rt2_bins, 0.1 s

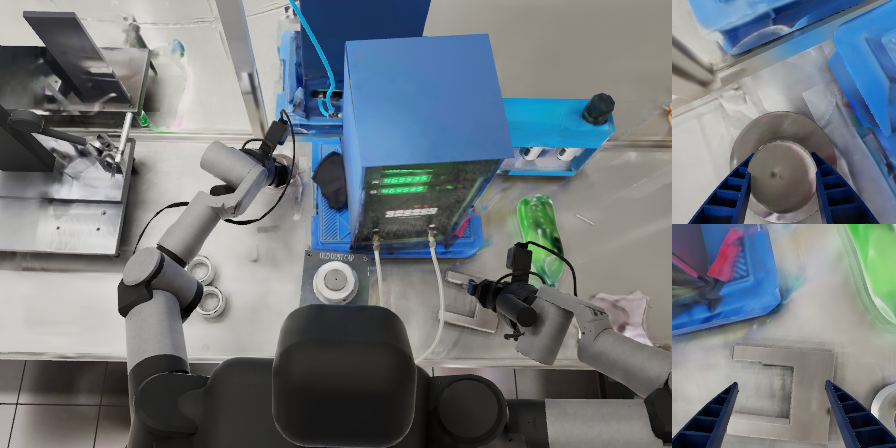R 292 -351 105, 45 6 -89, -15 -98 -14, 74. L 593 132 54, 45 -20 -87, -39 -92 1, 44. Camera 9 -20 1268, 34 0 -94, 2 -100 0

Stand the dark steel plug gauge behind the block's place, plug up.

0 123 123 120 123 142 119 73 128 128 128 128 128 128 179
